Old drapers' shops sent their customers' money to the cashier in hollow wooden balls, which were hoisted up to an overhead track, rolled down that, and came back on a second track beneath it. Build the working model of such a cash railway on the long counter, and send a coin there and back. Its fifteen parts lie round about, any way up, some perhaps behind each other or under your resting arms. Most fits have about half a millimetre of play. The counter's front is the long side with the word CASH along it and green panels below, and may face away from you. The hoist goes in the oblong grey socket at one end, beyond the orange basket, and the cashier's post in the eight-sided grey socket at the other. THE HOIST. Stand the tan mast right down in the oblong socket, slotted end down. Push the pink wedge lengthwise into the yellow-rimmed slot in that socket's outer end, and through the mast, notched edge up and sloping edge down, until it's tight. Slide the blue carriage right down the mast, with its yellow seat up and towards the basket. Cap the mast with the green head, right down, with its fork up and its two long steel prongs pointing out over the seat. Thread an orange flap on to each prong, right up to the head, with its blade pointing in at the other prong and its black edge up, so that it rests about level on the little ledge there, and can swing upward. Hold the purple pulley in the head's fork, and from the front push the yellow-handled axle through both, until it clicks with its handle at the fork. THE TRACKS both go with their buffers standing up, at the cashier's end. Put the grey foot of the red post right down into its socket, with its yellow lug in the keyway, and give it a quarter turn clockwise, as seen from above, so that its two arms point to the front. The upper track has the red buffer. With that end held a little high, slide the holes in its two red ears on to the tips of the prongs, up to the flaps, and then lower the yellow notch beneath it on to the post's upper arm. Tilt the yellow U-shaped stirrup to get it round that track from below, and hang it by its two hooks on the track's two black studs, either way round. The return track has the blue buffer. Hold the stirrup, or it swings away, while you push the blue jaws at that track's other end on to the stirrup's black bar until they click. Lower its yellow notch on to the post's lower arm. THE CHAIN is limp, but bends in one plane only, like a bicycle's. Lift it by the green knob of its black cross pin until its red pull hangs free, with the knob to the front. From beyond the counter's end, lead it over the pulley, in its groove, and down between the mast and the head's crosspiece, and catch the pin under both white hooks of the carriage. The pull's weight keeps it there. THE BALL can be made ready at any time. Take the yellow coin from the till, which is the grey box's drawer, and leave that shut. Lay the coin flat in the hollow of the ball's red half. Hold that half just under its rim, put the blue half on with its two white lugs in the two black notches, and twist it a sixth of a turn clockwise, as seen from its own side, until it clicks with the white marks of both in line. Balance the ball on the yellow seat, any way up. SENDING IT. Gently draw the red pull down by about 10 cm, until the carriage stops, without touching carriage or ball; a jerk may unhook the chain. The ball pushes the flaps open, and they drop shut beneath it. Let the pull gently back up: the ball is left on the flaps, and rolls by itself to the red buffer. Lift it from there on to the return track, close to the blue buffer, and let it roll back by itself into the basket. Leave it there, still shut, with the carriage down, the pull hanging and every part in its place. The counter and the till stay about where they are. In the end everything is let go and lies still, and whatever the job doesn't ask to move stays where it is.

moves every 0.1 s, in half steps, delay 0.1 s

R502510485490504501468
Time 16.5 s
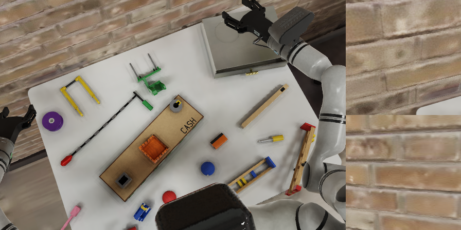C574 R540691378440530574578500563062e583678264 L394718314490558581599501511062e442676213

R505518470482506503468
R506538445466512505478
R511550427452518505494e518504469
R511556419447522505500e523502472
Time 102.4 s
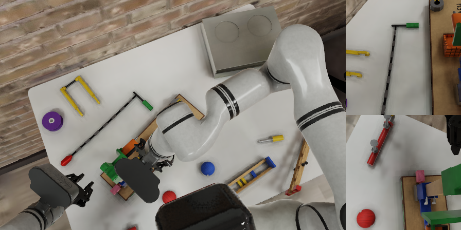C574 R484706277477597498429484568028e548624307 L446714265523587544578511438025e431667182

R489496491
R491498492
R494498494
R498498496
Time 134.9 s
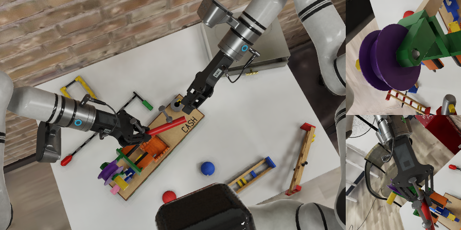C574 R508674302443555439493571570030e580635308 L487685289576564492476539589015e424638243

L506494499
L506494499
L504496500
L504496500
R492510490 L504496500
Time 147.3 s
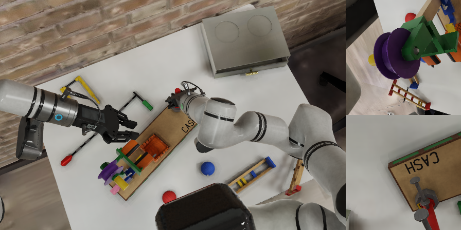C574 R503719326478587545410500457016e569669285 L480678289577563492477539589024e423632245

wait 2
R501502498499500497514
R501502498499500497510
R501502498500500500508
hold
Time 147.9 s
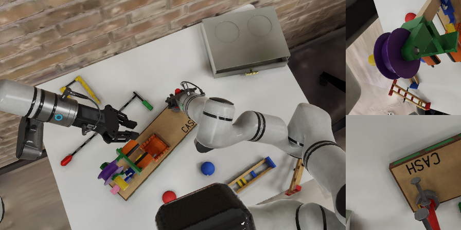C574 R503719325479587544410500457025e568669286 L480678289577563492477539589024e423632245

hold
hold
R495490516
R487482527
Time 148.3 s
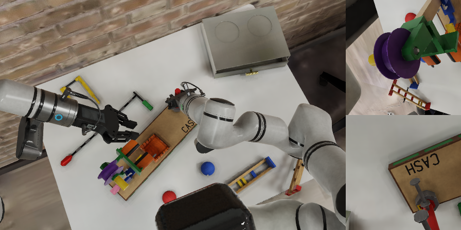C574 R503719325479587544410500457025e569668286 L480678289577563492477539589024e423632245

R483474541e491458548
R480472547e492448554
R495476563499496494500
R504486569495494492500
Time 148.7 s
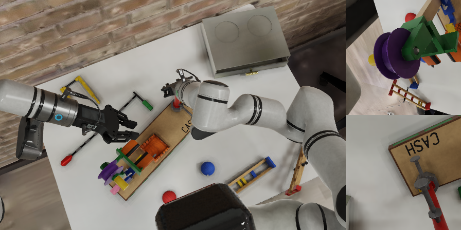C574 R500715334479588543410500456025e567661294 L480678289577563492477539589024e423632245

R527492576491488487500
R544492580486484484500
R571490571481482481500
R583490552480478480500
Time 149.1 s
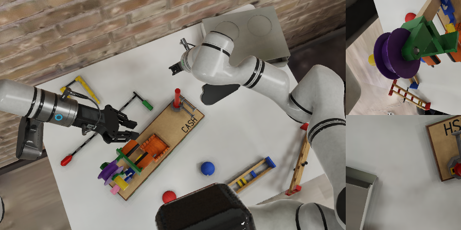C574 R510715349486594531417506444025e568650302 L480678289577563492477539589024e423632245

R594494531478478479500
R596496516477478481500
R600500499477480483500
R601502490478480486500
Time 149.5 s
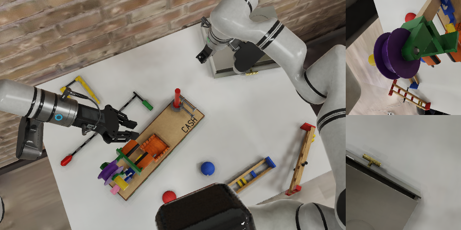C574 R527715353495599516428508431025e571641306 L480678289577563492477539589024e423632245

R610510472476480485500
R618512463476480485500
R622520449475480487500
R622524442475482487500
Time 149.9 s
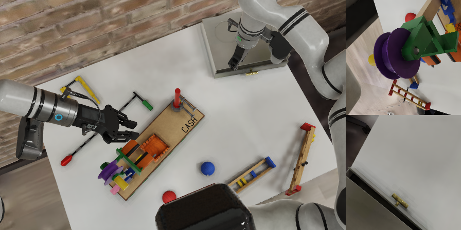C574 R549717347505600499442502419025e578639307 L480678289577563492477539589024e423632245

R616530433476482489500
R610532430479484492500
R609538422481488493500
R605542417483488494500
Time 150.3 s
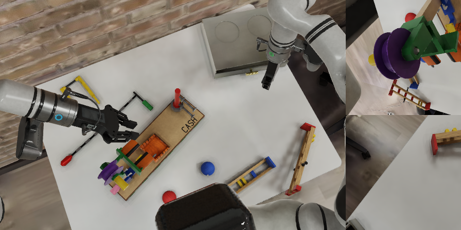C574 R572724334512598485453492412025e591642303 L480678289577563492477539589024e423632245

R595544413484490495500
R588544414487492494500
R561532437490496496500
R540522459
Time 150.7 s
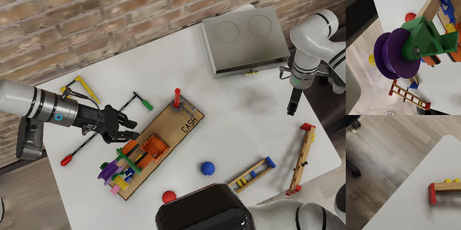C574 R590732318517596476459485410025e603647294 L480678289577563492477539589024e423632245

R517510485
R509504494
hold
hold
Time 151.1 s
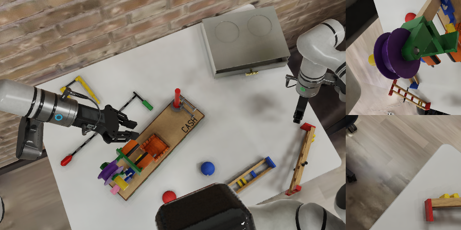C574 R593734314518595475459484410025e607648291 L480678289577563492477539589024e423632245

hold
R518496495
R534494488
R537500486
R530506486500500500500
R517518487
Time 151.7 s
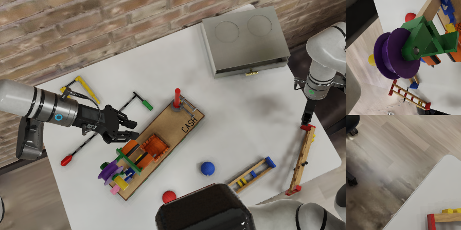C574 R599734312518595475460484410025e610647288 L480678289577563492477539589024e423632245

R511528490
R505536489
R506536487
R505534489
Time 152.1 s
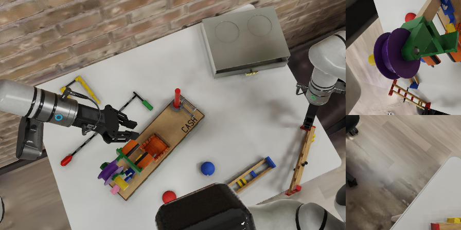C574 R602739310518595476460485410025e611649286 L480678289577563492477539589024e423632245

R504530490
R500520493
R502512494
R499506497499500502475
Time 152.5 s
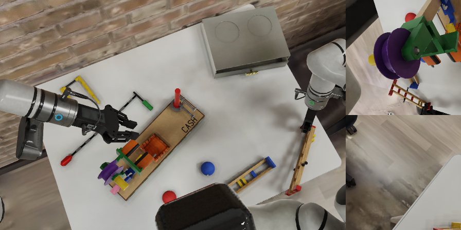C574 R602744309518595476460485410025e611651284 L480678289577563492477539589024e423632245

R499504497499500502475
R498502499500500500486
hold
hold
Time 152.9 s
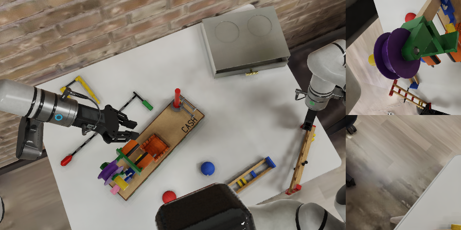C574 R603745309518595476460484410005e611651284 L480678289577563492477539589024e422632244

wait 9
R500484500 L484506499505496503500
R502466501 L468512499508492510500
R498444503502502501496 L433524498513484520500
R491434504505502503496 L409534497518480531500
R468414510513504513496 L417532497514482526500
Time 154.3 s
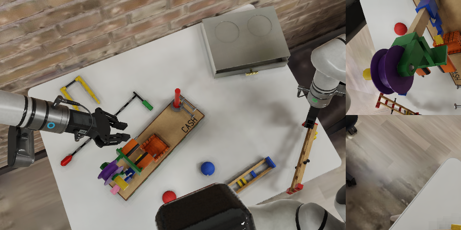C574 R601737309517596477460485410005e614648283 L472681289571571502468530590024e417633237

R450400516520508520496 L440524498510488518500
R431402520527512529496 L469514500504492509500
R418410521532514535496 L487504501
R402426523535516541496 L496500502
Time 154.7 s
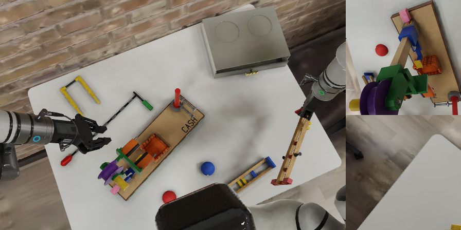C574 R588718313498600493456493411005e621644278 L463685288563577511459521589024e411633228

R393438527538516548496
R383456528541518555496
R377468529542520557496
R379480527538520560496
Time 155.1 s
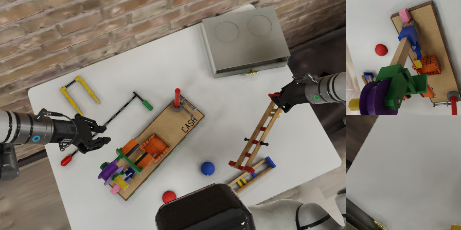C574 R564706320465590525447502416005e623651261 L463685288562577511458521588024e411633228

R379486530536518559495
R387498528533518556495
R391500526530516557496
R403506526526514552496
